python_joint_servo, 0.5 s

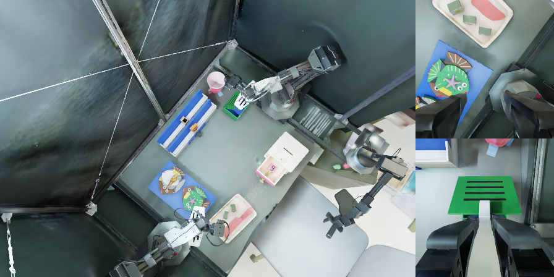R joints -32 -30 44 -12 68 64, 147 -296 160, 24 1 -97, 0 -100 -1, 14. L joints -17 -34 31 0 92 42, -44 296 232, -1 0 -100, -51 86 0, 52. Camera -40 195 1511, 14 -17 -97, -78 -62 -1
right.servo_j([-0.555, -0.528, 0.760, -0.217, 1.192, 1.108])
right.gripper.move(0.014)
left.servo_j([-0.290, -0.587, 0.539, -0.004, 1.610, 0.734])
left.gripper.move(0.052)

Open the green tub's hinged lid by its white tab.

right.servo_j([-0.937, -0.269, 0.482, 0.082, 1.419, 0.651])
right.gripper.move(0.000)
